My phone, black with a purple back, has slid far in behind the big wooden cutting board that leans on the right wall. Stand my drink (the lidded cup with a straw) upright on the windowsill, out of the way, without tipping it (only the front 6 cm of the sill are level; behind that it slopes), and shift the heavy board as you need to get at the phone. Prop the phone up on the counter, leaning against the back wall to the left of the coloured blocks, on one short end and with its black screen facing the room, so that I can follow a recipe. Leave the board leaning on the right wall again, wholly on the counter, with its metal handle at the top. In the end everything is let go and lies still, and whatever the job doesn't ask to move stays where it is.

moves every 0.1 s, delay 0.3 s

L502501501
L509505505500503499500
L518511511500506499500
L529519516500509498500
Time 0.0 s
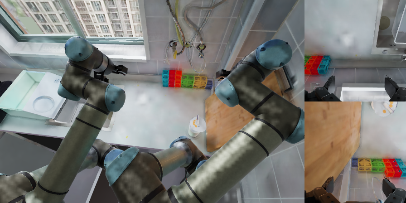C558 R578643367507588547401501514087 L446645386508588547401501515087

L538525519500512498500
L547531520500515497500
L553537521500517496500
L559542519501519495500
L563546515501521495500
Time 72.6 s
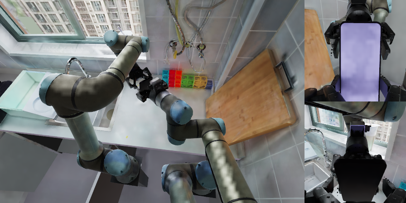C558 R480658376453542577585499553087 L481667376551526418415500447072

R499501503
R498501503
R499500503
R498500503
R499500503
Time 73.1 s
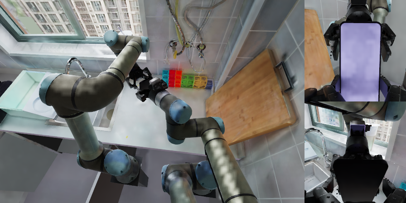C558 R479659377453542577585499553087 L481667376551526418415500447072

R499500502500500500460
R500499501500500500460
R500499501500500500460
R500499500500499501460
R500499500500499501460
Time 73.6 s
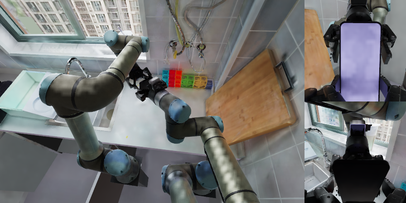C558 R479659378453542577585499553079 L481667375551526418415500447072

R500499500500500500460
hold
hold
hold
hold
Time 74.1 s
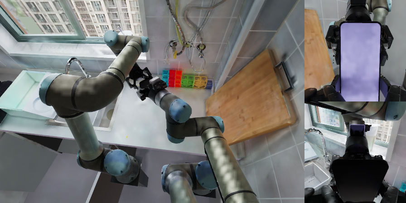C558 R479659378452542577585500553073 L481667375551526418415500447072

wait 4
L501500501500500500516
L501500501500500500516
L500500501500500500516
L500501500499500500511
hold
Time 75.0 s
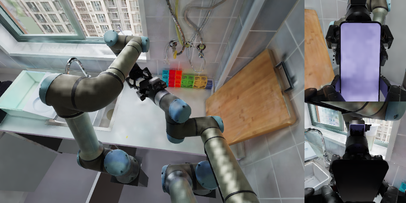C558 R479659378453542577585499553073 L481667376551526418415501447076

hold
hold
hold
hold
hold
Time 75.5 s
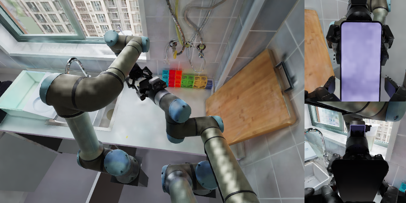C558 R479659378453542577585499553073 L481667376551525418415500447087

hold
L493493507
L486485515501500501500
L468474513504502501500
L456469505507503502500
L446466499509504502500
L445464498510504502500
L445464498510504502500
L445463497509504502500
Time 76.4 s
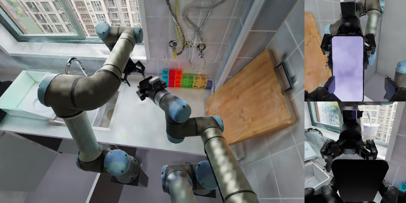C558 R479659378453542577585499553073 L467657379548532418414502450087

L446464497509504502500
L446465497509504502500
L456473498508503502500
L466478499506503501500
L483489499503502500500
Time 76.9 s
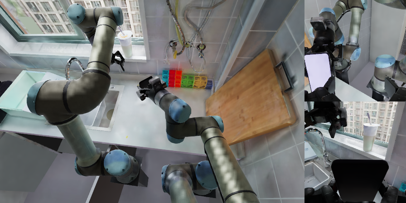C558 R479659378453542577585499553073 L442641379542545421410506456087

L493495500
hold
hold
hold
R500501504499500501490
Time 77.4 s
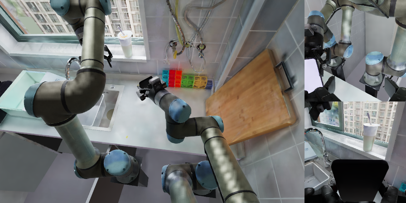C558 R479659378452542577585499553073 L433635378540549422409508459087

R502503516496503501490
R504508533492506501490
R507515549488511500490
R507524562485513500490
R506533572483516500490
R504544579483517499490
R502555582483519497490
R500565580483520496490
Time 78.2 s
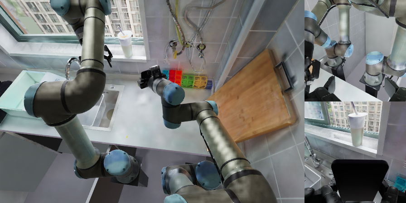C558 R481665397462554575591508540073 L433635378540549423409508459087

R497572575484520495490
R496577567486519494490
R495578558489517493490
R495574547491515493490
R495564536493513494490
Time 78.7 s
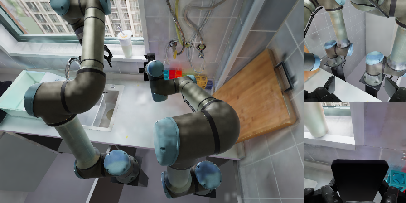C558 R482695436489575565599509506073 L433635378540549423409508459087

R496550525495510495490
R498532514497506497490
R499515505
R500504501
hold
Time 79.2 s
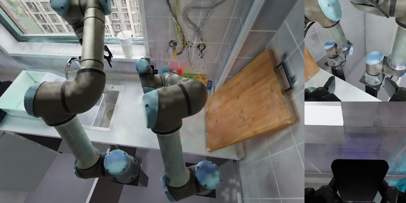C558 R480722452508582557599500487073 L433635378540549423409508459087

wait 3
R500501500
R500502501
R500503501
R500502502
R501501502
R501502502
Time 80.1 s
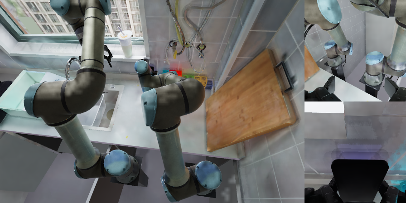C558 R480724452508582556599500486073 L433635378540549423409508459087

R501502502
R500502502
R500501502
R500502502
R501502502
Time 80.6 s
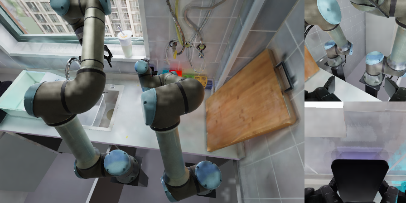C558 R480725453508582556599500486073 L433635378540549423409508459087

R501502502
R501501501
R500502501
R500502500
R500503500
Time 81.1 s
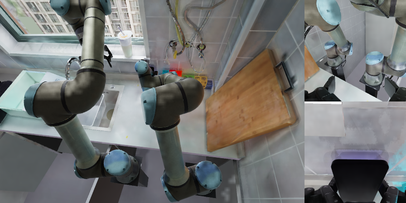C558 R480726453508582556599500486073 L433635378540549423409508459087

R500502500
R500503500
R500503500
R500503500
R500503499
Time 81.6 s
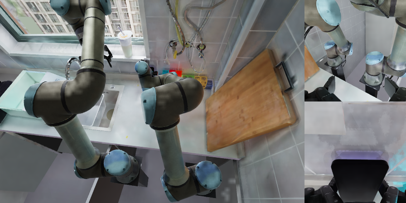C558 R480726453508582557599500486073 L433635378540549423409508459087

R500500500
hold
hold
hold
hold
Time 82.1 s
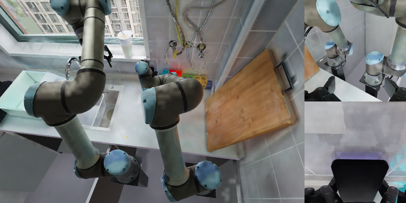C558 R480727453508582557599500486073 L433635378540549423409508459087

R500500500500500500515
R500500500500500500515
R500500500500500500515
R500500500500500500510
hold
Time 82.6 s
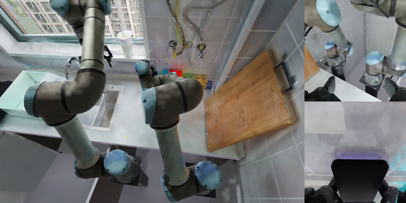C558 R480727453508582557599500486077 L433635378540549423409508459087

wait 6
R499491494
R498481487
R497469479
R497465475
R497460472
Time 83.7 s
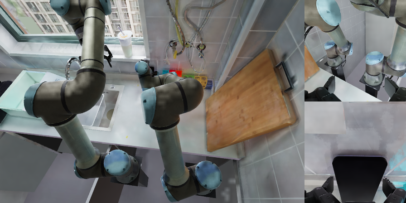C558 R479724452508582556599500486087 L433635378540549423409508459087

R497457470
R497463474
R498471479
R499486489
R500493495
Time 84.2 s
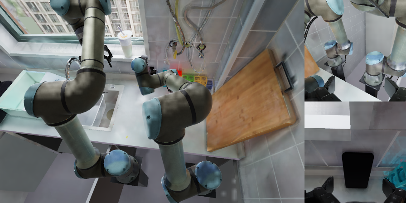C558 R478709441508582557599500486087 L433635378540549423409508459087

hold
hold
hold
hold
hold
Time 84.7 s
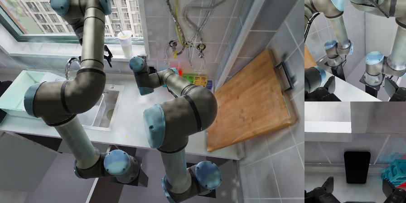C558 R477703437508582557599500486087 L433635378540549423409508459087

hold
hold
hold
hold
hold
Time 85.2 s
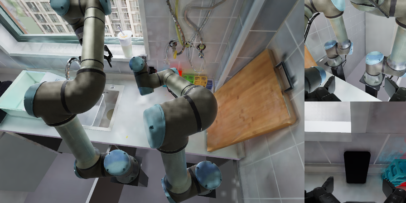C558 R478703437508582557599500486087 L433635378540549423409508459087

hold
hold
hold
hold
hold
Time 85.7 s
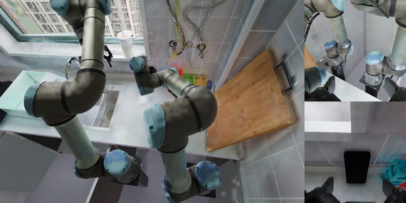C558 R478703437508582557599500486087 L433635378540549423409508459087

done
